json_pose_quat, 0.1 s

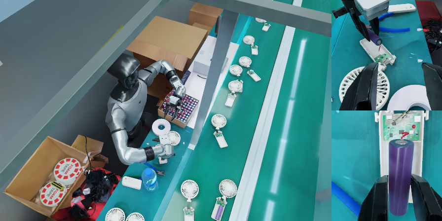R 226 -103 48, -26 14 -96, 81 57 -13, 18. L 179 64 156, -1 -93 -37, -100 1 1, 37. Camera 433 -469 1128, -25 49 -84, 89 45 0
{"right": {"position": [0.226, -0.103, 0.048], "rotation": [0.149, -0.465, -0.873, -0.003], "gripper": 0.018}, "left": {"position": [0.179, 0.064, 0.156], "rotation": [0.402, 0.585, -0.584, 0.394], "gripper": 0.037}}

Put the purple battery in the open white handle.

{"right": {"position": [0.227, -0.103, 0.048], "gripper": 0.000}, "left": {"gripper": 0.038}}
